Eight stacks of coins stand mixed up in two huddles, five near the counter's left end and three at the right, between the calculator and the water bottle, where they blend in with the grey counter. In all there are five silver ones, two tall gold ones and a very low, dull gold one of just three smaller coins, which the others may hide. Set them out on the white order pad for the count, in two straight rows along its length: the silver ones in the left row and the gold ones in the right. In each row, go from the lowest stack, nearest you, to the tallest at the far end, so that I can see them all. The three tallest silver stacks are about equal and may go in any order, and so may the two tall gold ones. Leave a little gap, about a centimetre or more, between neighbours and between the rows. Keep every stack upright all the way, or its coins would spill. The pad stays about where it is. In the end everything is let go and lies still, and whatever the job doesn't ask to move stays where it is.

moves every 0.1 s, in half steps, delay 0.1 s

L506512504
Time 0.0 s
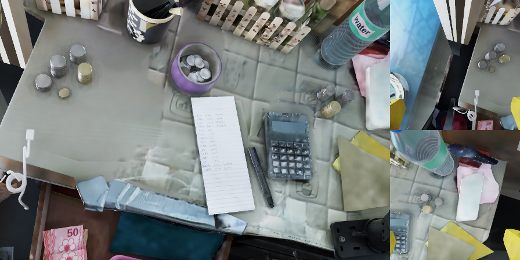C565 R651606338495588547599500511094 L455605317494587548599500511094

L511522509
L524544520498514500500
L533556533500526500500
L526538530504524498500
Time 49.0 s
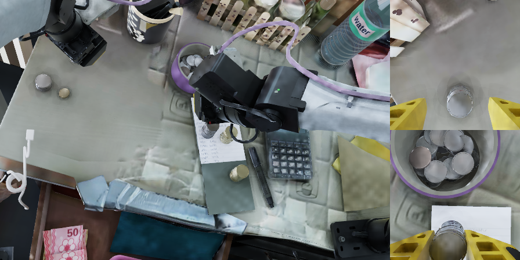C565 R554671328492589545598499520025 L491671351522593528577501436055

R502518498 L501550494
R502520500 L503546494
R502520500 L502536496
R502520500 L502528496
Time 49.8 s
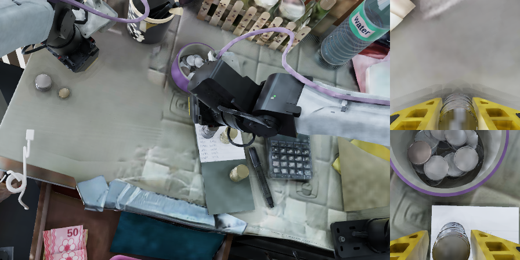C565 R554673328491588546598500520036 L491679350522594527577501436026

R506510497 L502506496498502496474
R506510497 L503506494498502496474
R506510497 L503506494
R506510497 L501506494
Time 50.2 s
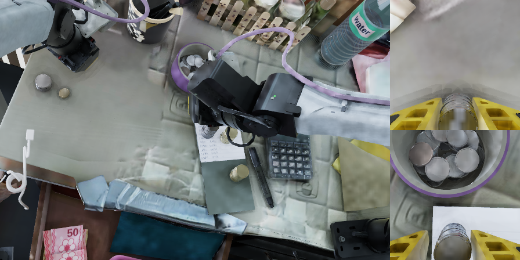C565 R553673328490588546598500520036 L491679350522593528577501436026

R506498497 L501494492
R506484497 L501480490
R506456497 L514452481
R502430498 L524426472
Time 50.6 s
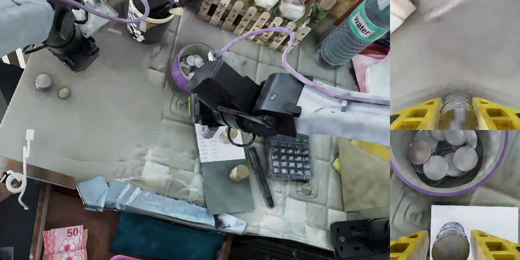C565 R554672328492589545598499520036 L491679350522594527577500436026

R510422501 L546416458498504496490
R522422502500500502500 L564408453503504494490
R532428503 L570416452504502494490
R549440508502504502500 L569436450
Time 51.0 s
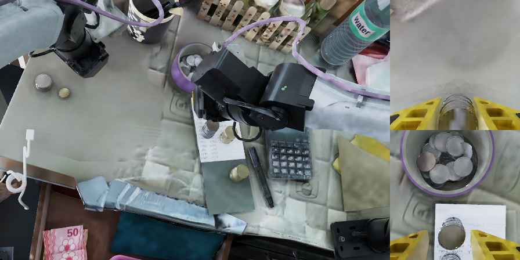C565 R555664328492589545598499520036 L499672342523594524574499433026

R567450518504508502500 L565452449504496496490
R585460521504510500500 L565462447504496496490
R565470516504506500500 L544468460
R565476518506506501500 L543470462502496496490
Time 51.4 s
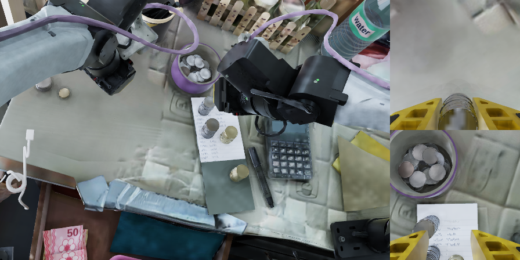C565 R565659330494588547599499514036 L510670333524594523572499431026

R571482518506508501500 L548470458504496496490
R586484523508510501500 L559470449504496496490
R562478523508508503500 L546470460504496496490
R560476525510508505500 L548468460504496494490
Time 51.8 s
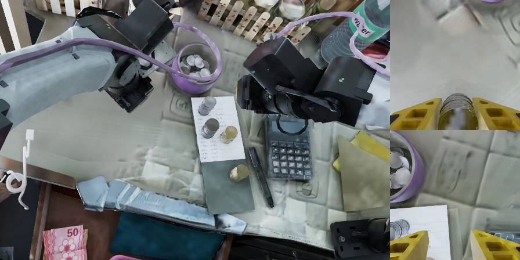C565 R577659333499588548600498507036 L519670326524595522571499430026

R562480525512508505500 L550468460504494494490
R580484523512510503500 L558468453506494497490
R562482521510508503500 L547468462504496494490
R558480523512508503508 L551466462504496494490
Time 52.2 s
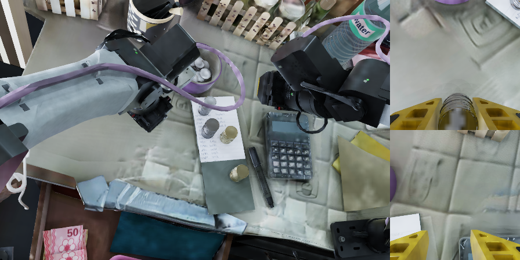C565 R588659335501586551600498501036 L527670318523595522570499429026

R562482525512508503508 L553466466504494494490
R580488525510510501505 L564466459506494495490
R562484523510508501500 L553472468504496494490
R558484523510506501505 L553480464
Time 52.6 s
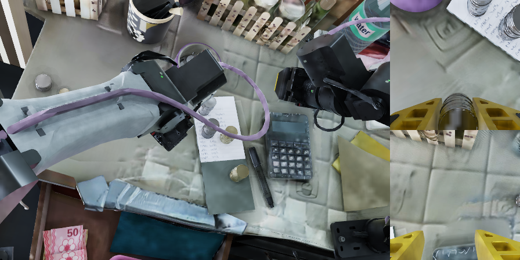C565 R599658339505584554600498494044 L536667311526594524569499428026

R562486523512506501505 L553488464502496500490
R578488523512508501500 L562488459
R559486519510506503500 L547488466
R552486521510504503505 L547488464
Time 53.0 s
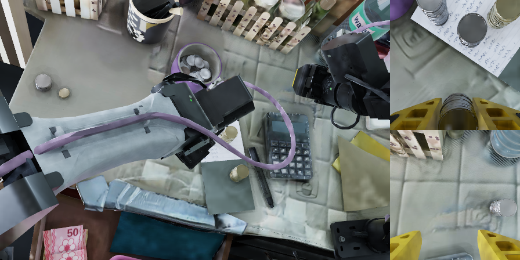C565 R610658341509582556599498487048 L545667304526594524568500427026

R556490523510504501505 L549490462500494500490
R561496519508504501500 L551490468502494500490
R561500519508504503500 L554496460
R547504518508502503500 L545498462
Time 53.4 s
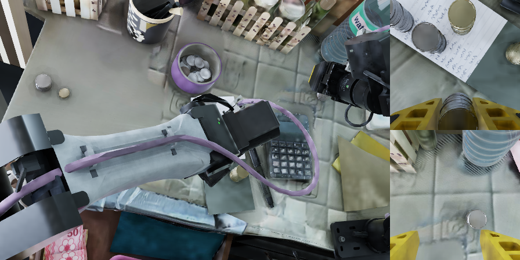C565 R620659344513581558598497482053 L553667298526594523568499427026

R537506515508500505500 L539498471
R523510514508496505500 L530502480
R513510513507496507500 L523502486
R507508513507494507500 L519504490
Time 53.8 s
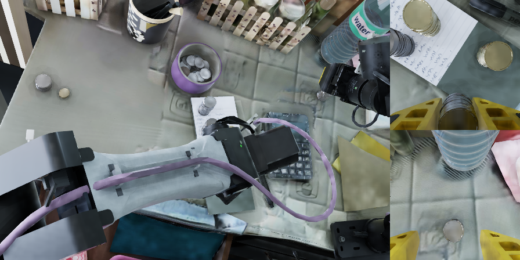C565 R626662345516580558598496479053 L558669293525594523569500427026

R503504512505494506500 L517500493
R499506508505494506500 L514500497
R497508508503494506500 L514500501
R496510504502494504500 L512498503
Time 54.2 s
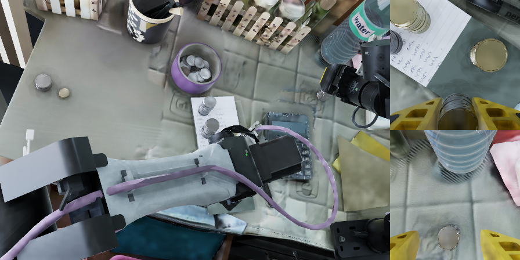C565 R627664346515579560598498479053 L559672292524594523569500428026

R496510504502496504500 L512500503
R496514504 L512500503504498496490
R496516502 L510500503
R496514502 L508502503
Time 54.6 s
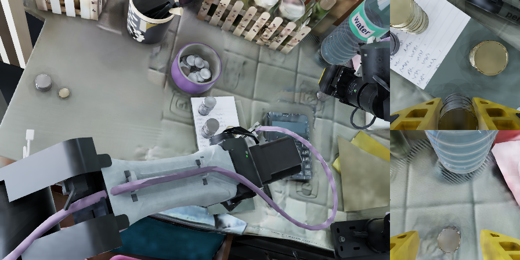C565 R627665347514578561598498479053 L560673292525594523570500428026

R496508502 L506502503
R496504502 L504500500
R496504502
R496504500
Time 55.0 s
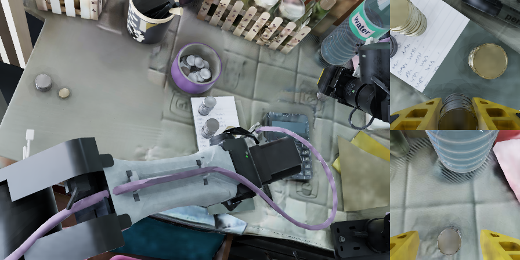C565 R627666347514578561598499479053 L560673292525594524569500428026

R498504500
R498504500
R498504500
R498504500
R496504500
R498504500
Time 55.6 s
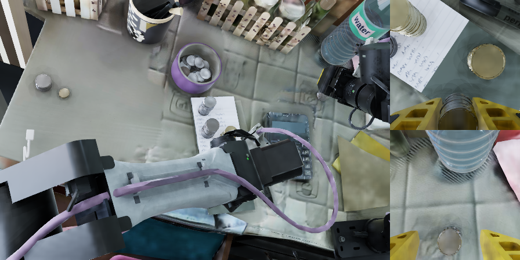C565 R627666347514578561598499479053 L561673292525594525570501429026

hold
hold
hold
hold
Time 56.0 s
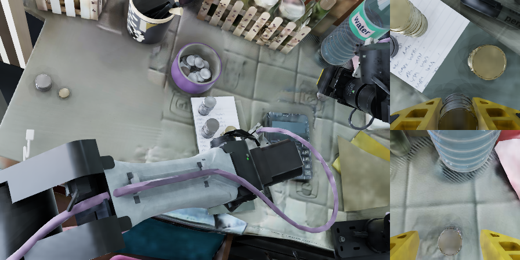C565 R627666347513578561598499480053 L561673292525594525570501429026

hold
hold
hold
hold
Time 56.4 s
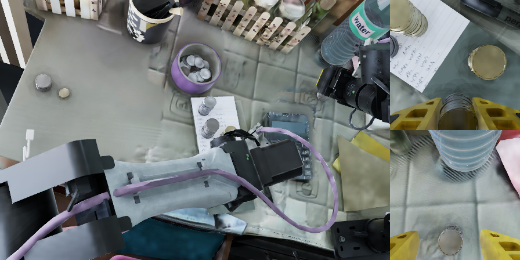C565 R627666347512578561598500481053 L561673292525594525570501429026

R500508504 L502504502
R499516510 L504510504
R499526510 L504516504
R499532508 L502520504
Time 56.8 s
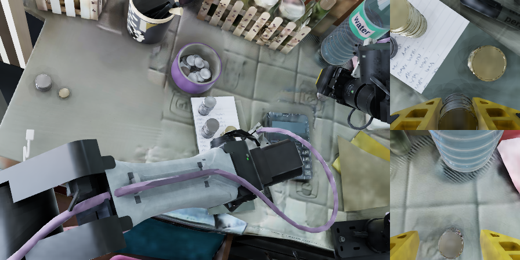C565 R627668348512579561598499481053 L561674292525594525570501429026

R498532504 L502522502
R498530504 L500522500
R498522504 L496522500
R496516504 L494520499
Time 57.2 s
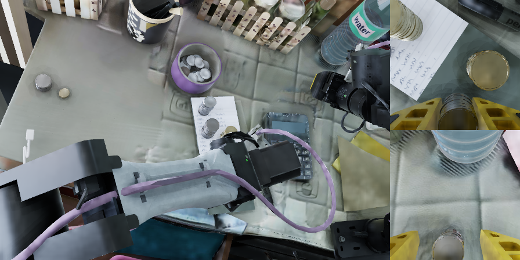C565 R627674347513579560598499481053 L562676292525593525570500429026

R496506506502500502460 L494514499498502500514
R496502506502500502460 L496510500498502500513
R498500504502500500466 L496508500498502502511
R498500504500500500477 L494508497
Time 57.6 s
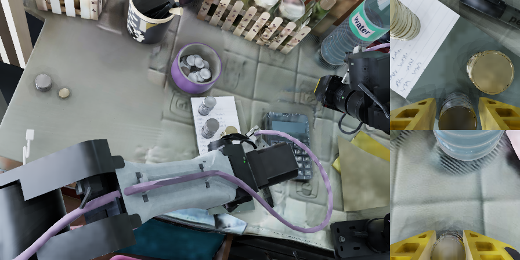C565 R627675347512579560598499481023 L562677292526593526570500429038

R498500502500500500477 L492508495
R498500502500500500477 L492508495
L492508495
L492508497
R498492502 L492494497
R498486500 L492480495
R498468500 L494452496
R498452500 L496424496
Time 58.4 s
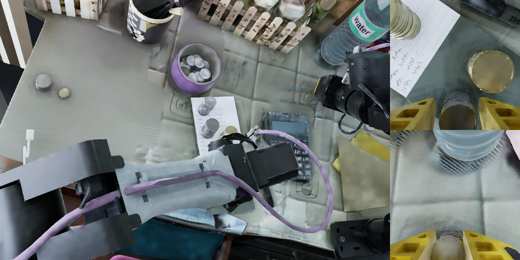C565 R627675347512579560598499481023 L562676292525593525570500429038

R492430497502498500490 L484410503498498500500
R482410500506496503490 L465406507498494500500
R468410495508492503490 L436420519498480502500
R457420484506488503490 L419430533498466502500
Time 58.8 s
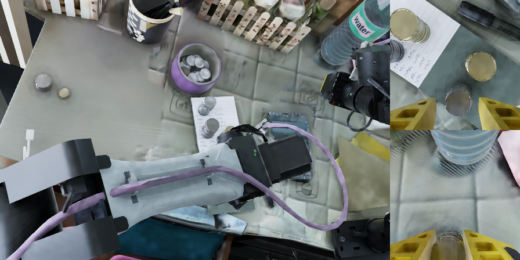C565 R626666346511579560598499482023 L560666293524594525571500430038

R463444481504490500490 L427450532498466502500
R456454472502492500490 L419472529498462504500
R443454467504492500490 L413484529496458506500
R450454478508494503490 L428488522496466504500
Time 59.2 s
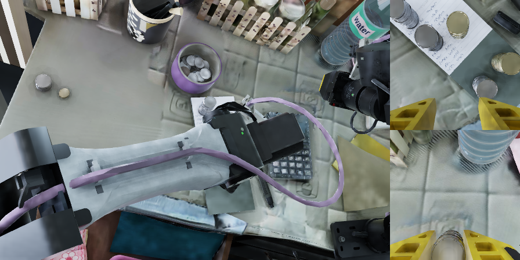C565 R618662341507581558600497492023 L551662298519594528583500444038

R448456479510494505490 L427480528498462502500
R448460475512496503490 L425478528498458500500
R455462482512498503490 L436480521498464502500
R444464479512494505490 L432482524498460502500
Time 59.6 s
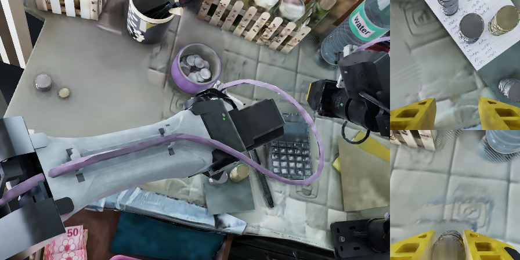C565 R609661335501582558600498501023 L542661303513595530592500460038

R444464479512494505490 L428484524498458502500
R451466484512496503490 L434484518500464502500
R444468479510494503490 L428482520500460502500
R442472477510494503490 L428482522500458502500
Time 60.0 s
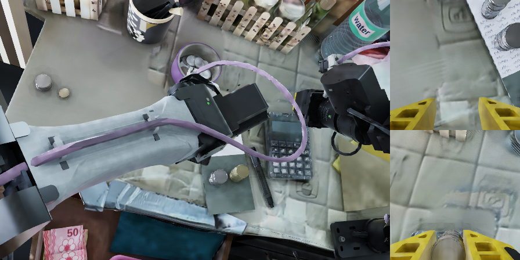C565 R601659330496581559600499508023 L535661307507595531597500476038

R451476482510496501490 L436484517498464502500
R446476479508494503490 L430484520498460502505
R442476477510494503490 L426484520498458502505
R449474484510496503490 L435484514498464502500
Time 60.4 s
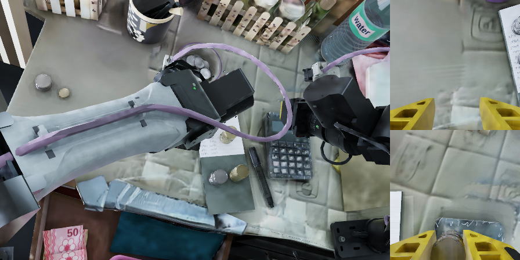C565 R592659324492581558599499516023 L528661311502595531600500495042

R442474479510494503490 L430484516498462504500
R440474477510494503490 L426486518498458504500
R447476481510494503490 L435486511498464504500
R444476477508494505490 L427486514498460504505
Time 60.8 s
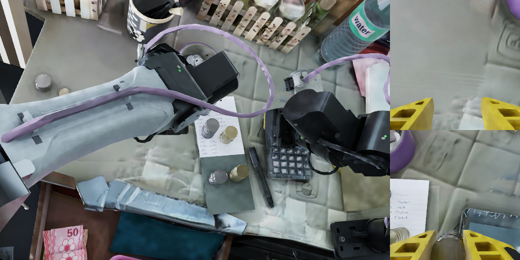C565 R582659319487581557597499524023 L520661315496595530599500514042

R440476475508494503490 L423484513498458504505
R446474479508494505490 L433484510498464504500
R440476477510494505490 L425484514498460504500
R440480475510494505490 L421486513496458502500
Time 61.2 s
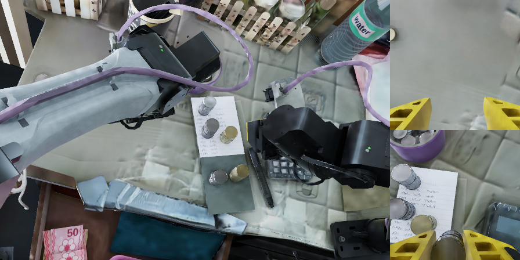C565 R574659314483581556595499530023 L513661319491596528595499531046

R430486470508492503490 L408486518496450502500
R430488468508492505490 L402486522496446502500
R440494477508494505490 L402494520494446501500
R447498481510496505490 L402500518494446501500
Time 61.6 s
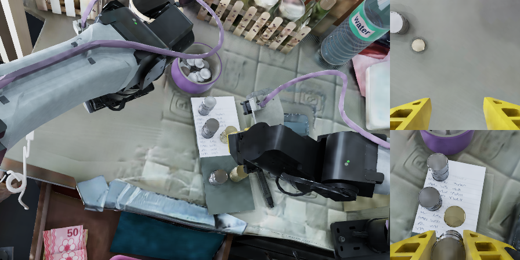C565 R564661307479581554592498538023 L501661325485596524584499555046

R455502488509498507490 L410512514494452501500
R462500493509500509490 L423524506492458503500
R468494499509502509490 L442528497492468503500
R474492504509504509490 L460534495494476503500
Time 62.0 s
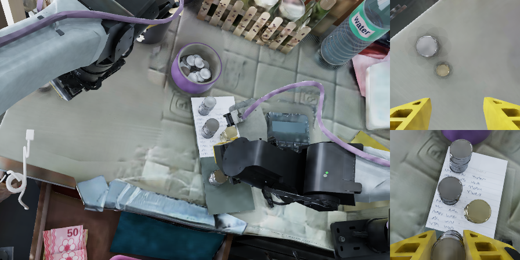C565 R560665305478582554591498541023 L490663330481596520569498572046

R480494504509504507490 L469540491492482503500
R482492504509504507490 L473542490492486503500
R484490505509504507490 L477534490492488503500
R488492505509504507490 L481528488494492503500
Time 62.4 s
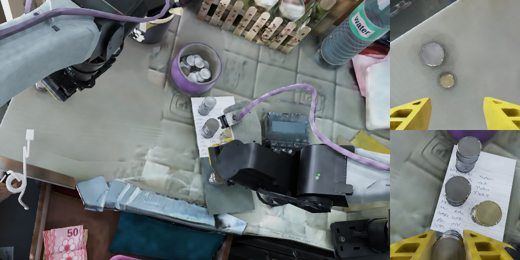C565 R558667305477581554591499542023 L488668331480596519564498577046

R490494503509506507490 L485526489494494503500
R494496503510506505490 L483526485494496503500
R496500504508504503490 L483526485492496503500
R500504504508504501490 L483526485492498503500
